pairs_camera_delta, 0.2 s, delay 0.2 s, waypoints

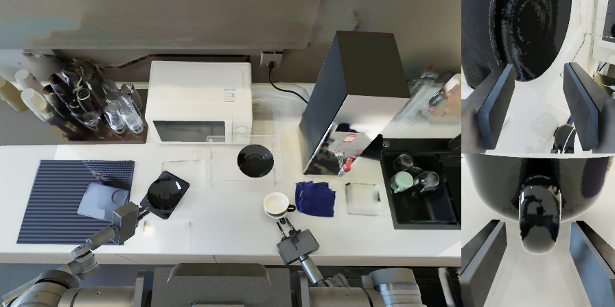R 223 296 1344, -42 -72 55, 91 -39 17, 34. L -341 230 1292, 53 -32 78, 26 -82 -51, 28. Camera 1368, 0 -42 -91

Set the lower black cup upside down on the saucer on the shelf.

R: position x=-2 y=-3 z=+4 | L: position x=+0 y=+0 z=+0 rotation rx=-0.5 ry=-0.4 rz=-0.3 grip=+1
